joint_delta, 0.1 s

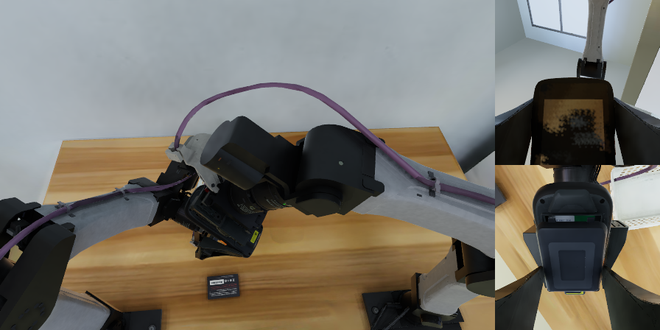R joints 71 104 113 -65 5 9, 148 68 265, 26 51 -82, 87 -49 -3, 59. L joints -33 91 42 -19 83 -114, 132 41 197, -49 -86 -11, 87 -49 -2, 75. Camera -47 72 742, 52 -7 -85, -8 -100 4

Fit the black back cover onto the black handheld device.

R501495491520509501459 L500500500500500500459
